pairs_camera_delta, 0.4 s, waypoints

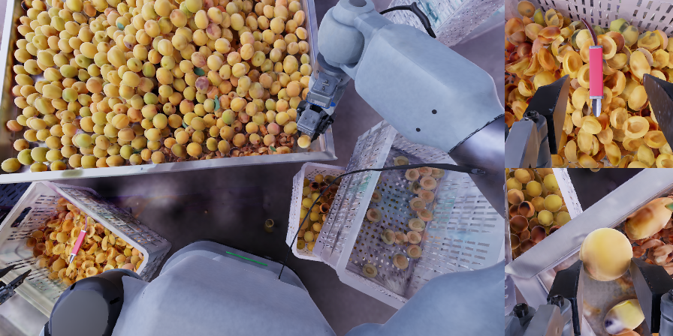R 149 -84 660, -4 49 87, -89 -41 18, 32. L -686 301 702, 16 -36 92, 96 28 -6, 50. Camera 1146, 0 -18 -98

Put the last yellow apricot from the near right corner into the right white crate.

R: position x=+7 y=-4 z=-9 rotation rx=+0.5 ry=+0.5 rz=+0.0 grip=-5 | L: position x=+0 y=+0 z=+0 grip=+1
